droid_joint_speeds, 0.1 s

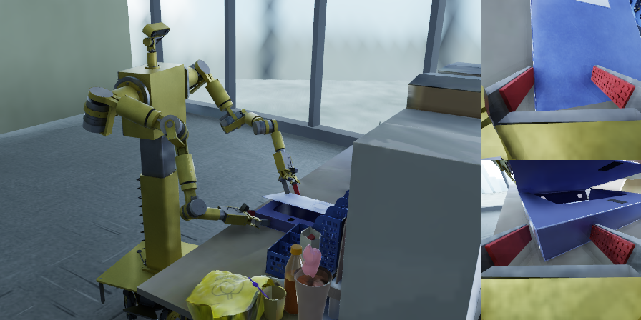R joints -19 92 56 52 -39 -80 35, 615 -190 26, 61 73 -29, 77 -64 0, 83. L joints -129 -98 142 -63 -25 50 -41, 676 16 56, 46 -52 -72, -27 -85 45, 83. Torso joints 188. Base. Camera 1223 -1900 941, -36 87 -34, 92 39 0

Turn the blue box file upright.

[0.00, 0.00, 0.00, 0.00, 0.00, 0.00, 0.00, 0.00, -0.08, -0.09, 0.21, 0.03, 0.18, 0.13, 0.00, 0.00, 0.000, 0.000, 0.000, 0.00]
